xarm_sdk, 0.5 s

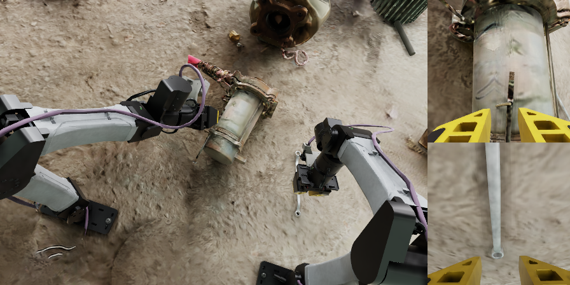R 246 -279 58, -24 -7 -97, 19 -98 3, 29. L 352 46 124, 57 -61 -55, -21 -75 62, 21. Camera 0 -13 747, 40 4 -91, 30 -95 9
right.set_servo_cartesian([245.9, -279.0, 58.1, 178.4, 14.5, 10.7])
right.set_gripper_position(260)
left.set_servo_cartesian([352.2, 45.5, 123.8, 131.5, -33.9, 16.4])
left.set_gripper_position(188)

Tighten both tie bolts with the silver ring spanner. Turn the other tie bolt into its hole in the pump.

right.set_servo_cartesian([240.6, -278.2, 43.2, 180.0, 19.9, 10.3])
right.set_gripper_position(268)
left.set_servo_cartesian([352.2, 45.6, 123.7, 131.5, -33.9, 16.4])
left.set_gripper_position(198)
